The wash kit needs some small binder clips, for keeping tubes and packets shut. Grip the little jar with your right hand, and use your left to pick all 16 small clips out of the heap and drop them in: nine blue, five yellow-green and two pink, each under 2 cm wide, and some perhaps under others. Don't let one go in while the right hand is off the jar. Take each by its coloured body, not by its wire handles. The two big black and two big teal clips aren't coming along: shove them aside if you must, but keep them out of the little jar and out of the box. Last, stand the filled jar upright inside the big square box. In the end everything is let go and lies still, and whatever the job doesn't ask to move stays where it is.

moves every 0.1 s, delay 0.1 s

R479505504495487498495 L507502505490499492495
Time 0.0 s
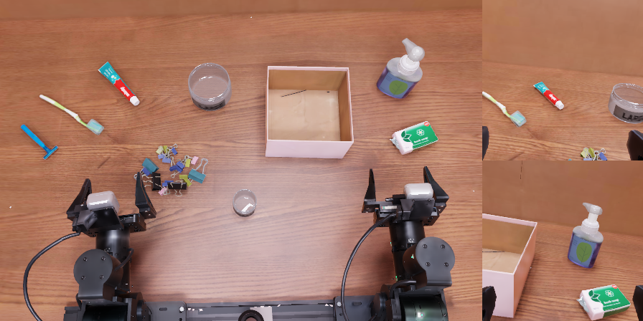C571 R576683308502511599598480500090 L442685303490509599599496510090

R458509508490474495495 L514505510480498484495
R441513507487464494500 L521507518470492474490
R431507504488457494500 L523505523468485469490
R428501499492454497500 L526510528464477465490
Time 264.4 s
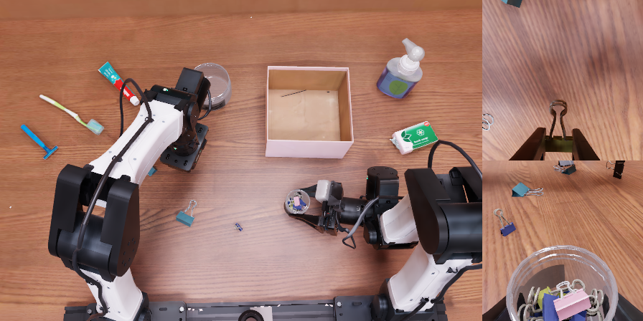C571 R529720301407531521523500597050 L476715319500600500535500594018

L501499502
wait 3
L509498496499502497500
L518496492498503495500
L534493486498505491500
L545490481497506489500
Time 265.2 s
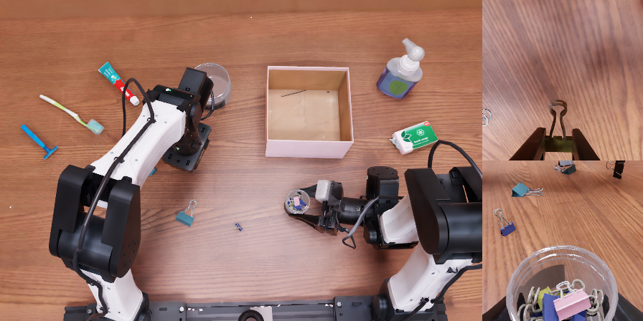C571 R529720301407531521523500597050 L482714317504600500539498592018

L555489475497507487500
L560490471496506486500
L565490469496506485500
L567492467495505484500
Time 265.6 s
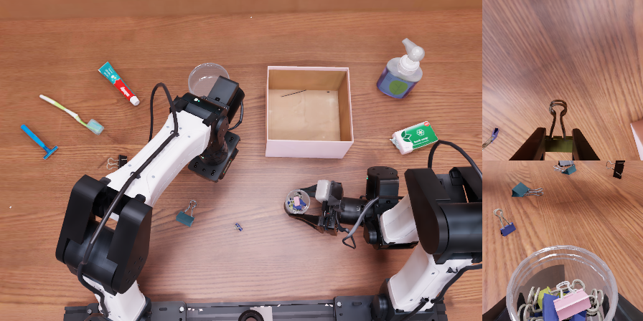C571 R529720301407531521523500597050 L499710310515599498547495588018

L567494468496505484500
L565495468496505485500
L559497470495504486500
L553499473495504487500
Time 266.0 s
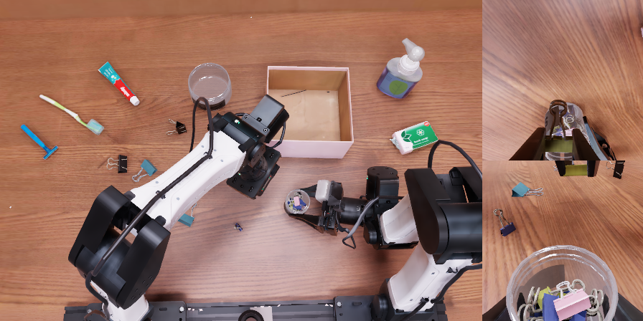C571 R529720301407531521523500597050 L523708300532595496554486583018

L542503479495503488500
L534507483495503490500
L518515488494501495500
L506522489493501499500
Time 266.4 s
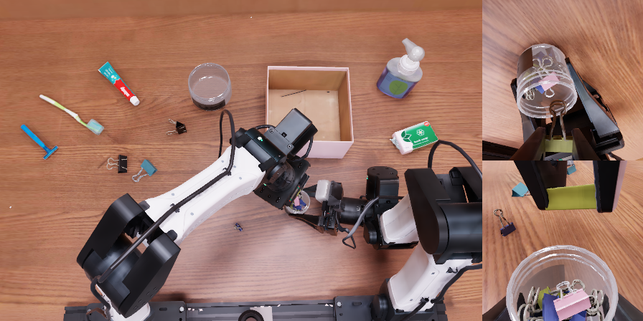C571 R529720301407531521523500597050 L534705297543590496554478581018

L499524491493500502500
L496525490493500504500
L496523491494500504500
L496522491494500504500
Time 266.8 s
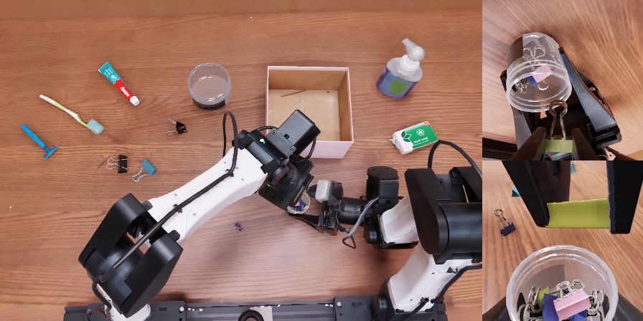C571 R529720301407531521523500597050 L535705297544589495554478581018

L495522491494501504500
L495522491494501504500
L496518493495501503500
L498510495
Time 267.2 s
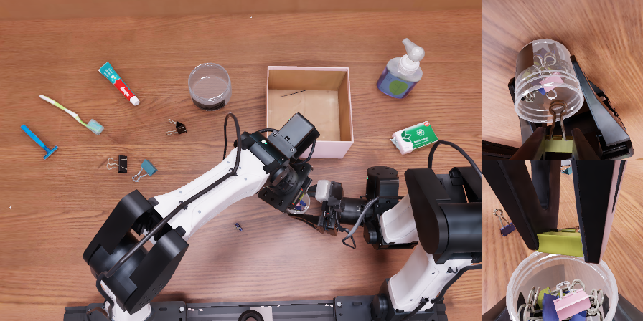C571 R529720301407531521523500597050 L534710295541591491554483582018

L500503498
hold
hold
hold
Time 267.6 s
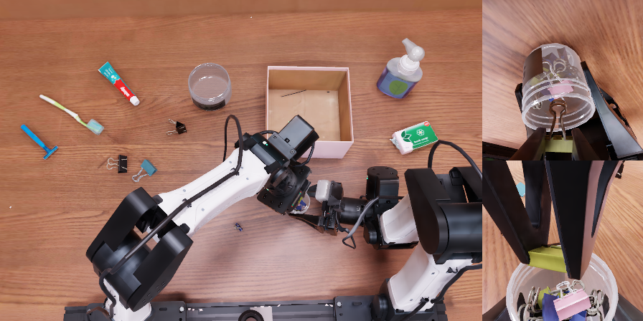C571 R529720301407531521523500597050 L534711295542590490555484582018

L502501500
L503500499
L503500500
L502499501
L501499502501499500514
L501498502501499499512
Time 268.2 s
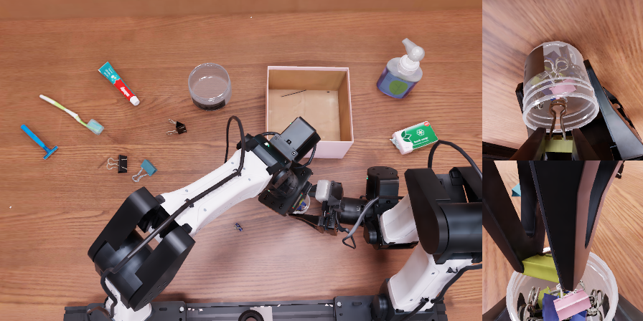C571 R529720301407531521523500597050 L534711294541590490555484582023

L501498502501499500506
hold
hold
hold
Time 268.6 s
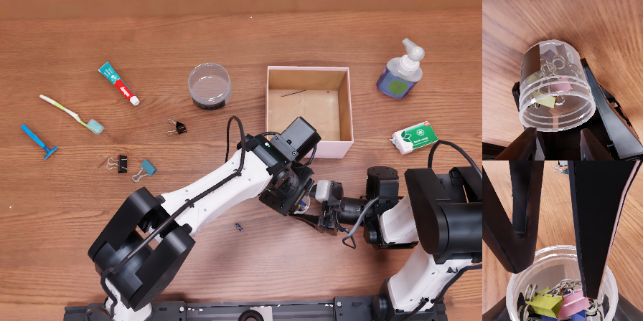C571 R529720301407531521523500597050 L535711294542590490555483582030

L494495499501501500500
L488492498
L477487494509516503500
L469481492517531504500
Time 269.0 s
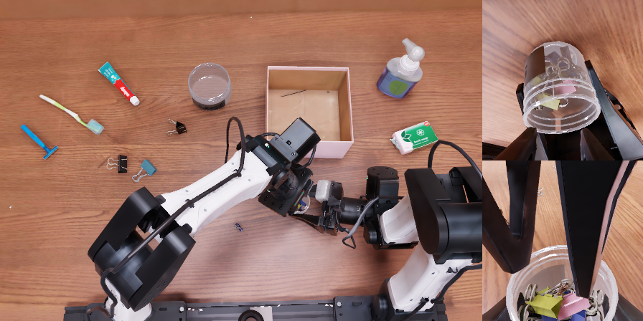C571 R529720301407531521523500597050 L532712292539591488557486581030

L463476494525549505500
L458477496529561506500
L454482496529571508500
L451486496528577510500
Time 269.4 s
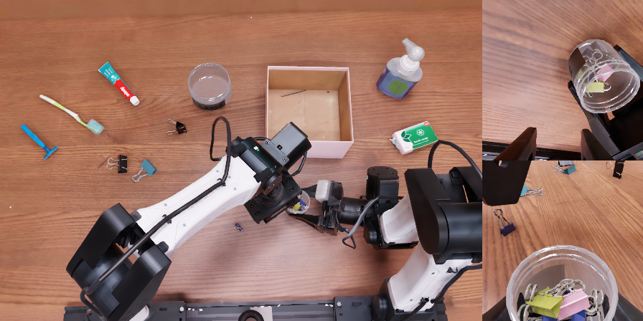C571 R529720301407531521523500597050 L518706287526596489590480538030

L453491497524579510500
L455493497521579511500
L462496499516572511500
L468497500512565511500
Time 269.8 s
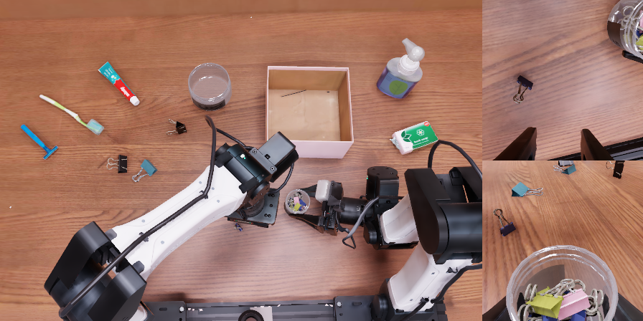C571 R529720301407531521523500597050 L502706286507600494590491458030

L480513503509546508500
L488528503506528504500
L492529502504515502500
L493523500502509502500
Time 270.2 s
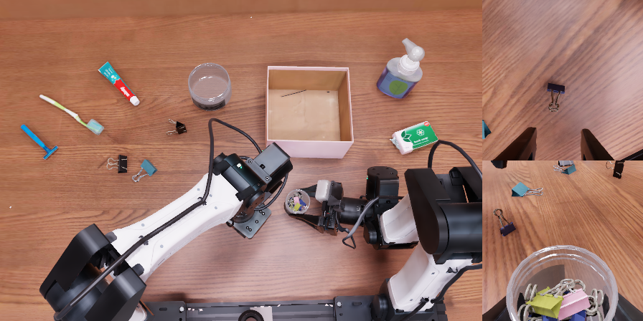C571 R529720301407531521523500597050 L498712288503600498575497434030

L495514500501506502500
L496507500500504502500
L497503501501503502500
L498502502501503501500
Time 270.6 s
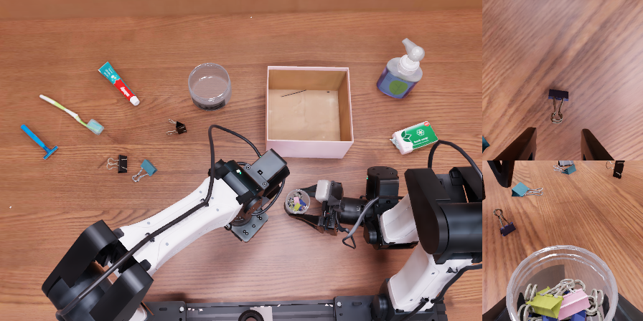C571 R529720301407531521523500597050 L498715287502600498574497433030

L498502502501503501500
L498502501501503501500
L498502501
L498502500
